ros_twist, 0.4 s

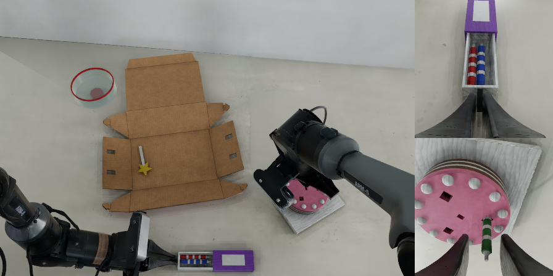R 336 -190 77, 19 -27 -94, 76 65 -3, 25. L 147 67 25, 7 -80 -60, -100 -9 0, 5. Camera 21 -21 713, 51 5 -86, 9 -100 0

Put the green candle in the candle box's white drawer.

right_twist: {linear: {x: 0.000, y: 0.000, z: 0.000}, angular: {x: 0.01, y: 0.00, z: -0.01}}
right_gripper: {position: 0.006}
left_twist: {linear: {x: 0.000, y: 0.000, z: 0.000}, angular: {x: 0.00, y: 0.00, z: 0.00}}
left_gripper: {position: 0.001}
